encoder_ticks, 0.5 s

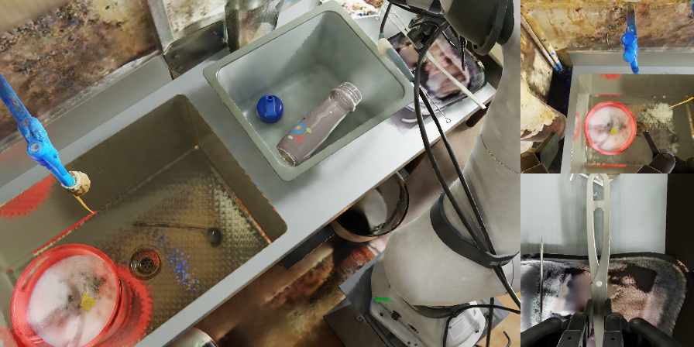R joints -26 23 -19 -130 14 151 -54, 370 -652 43, 0 0 -100, -4 -100 0, 16. L joints 9 -64 3 -162 -3 128 10, 353 323 397, 50 1 -87, 1 -100 0, 89. Camera 83 25 947, 27 -21 -94, -60 -80 0
1749,2309,1837,569,2213,3762,1429,16,2146,1321,2079,201,2016,3505,2167,89

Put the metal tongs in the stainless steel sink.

1764,2237,1814,564,2162,3700,1465,0,2146,1321,2079,201,2016,3505,2167,89
